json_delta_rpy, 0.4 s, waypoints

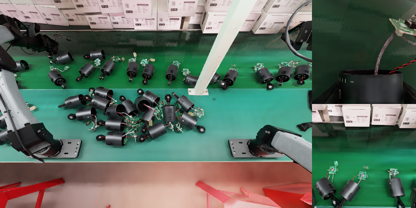R 275 -441 313, 84 0 -54, 1 -100 2, 98. L 591 619 32, 68 -25 -69, 2 -94 35, 55. Camera -84 -5 560, 46 0 -89, 0 -100 0

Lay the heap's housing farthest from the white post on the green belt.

{"right": {"position": {"x": 0.0, "y": 0.0, "z": 0.1}}, "left": {"position": {"x": -0.7, "y": -2.7, "z": -23.2}, "rotation": {"roll": -0.6, "pitch": 1.7, "yaw": 1.1}, "grip": 0.50}}
